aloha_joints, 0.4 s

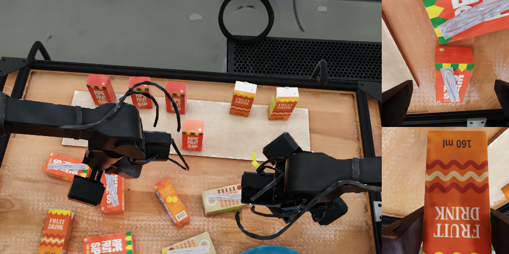R joints -5 94 58 -69 32 -40, 111 -257 94, 51 -26 -82, 71 67 23, 48. L joints 14 117 86 -84 -9 19, 92 201 77, 6 45 -89, -99 13 0, 72. Camera -160 -30 848, 42 2 -91, 8 -100 1
[0.236, 2.045, 1.496, -1.464, -0.164, 0.328, 0.90, -0.081, 1.644, 1.013, -1.206, 0.563, -0.693, 0.60]

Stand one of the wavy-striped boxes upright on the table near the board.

[0.222, 2.055, 1.488, -1.514, -0.186, 0.319, 0.91, 0.122, 1.996, 1.260, -1.431, 0.900, -0.838, 0.39]
